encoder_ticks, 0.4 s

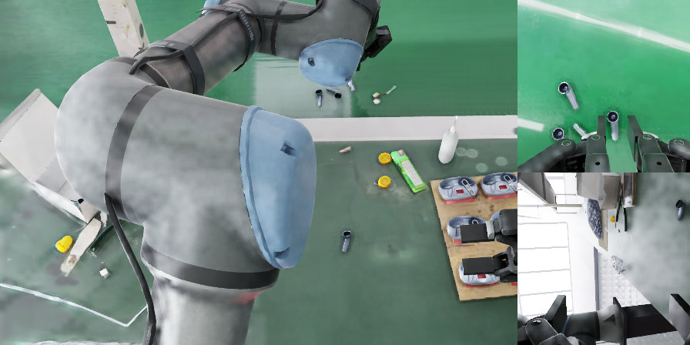R joints -89 -113 -146 0 168 11, 347 -169 151, 2 98 -20, -1 -20 -98, 87. L joints -107 -140 -69 -46 95 -32, 763 -49 34, 27 0 -96, 25 -97 7, 21. Camera -1 2 879, 54 10 -84, 5 -100 -9
1038,765,390,2050,3959,2174,87,830,459,1266,1522,3127,1679,21

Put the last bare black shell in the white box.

1038,765,390,2050,3959,2174,88,819,510,1192,1516,3116,1729,21
